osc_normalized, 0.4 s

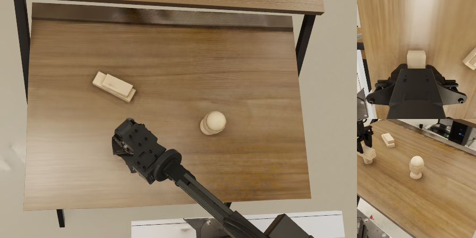R 236 200 63, 0 0 -100, 100 5 0, 29. Camera 157 245 777, 18 -20 -96, -7 -98 19

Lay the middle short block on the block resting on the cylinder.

[0.000, -0.002, 0.007, 0.000, 0.000, 0.000, -0.83]
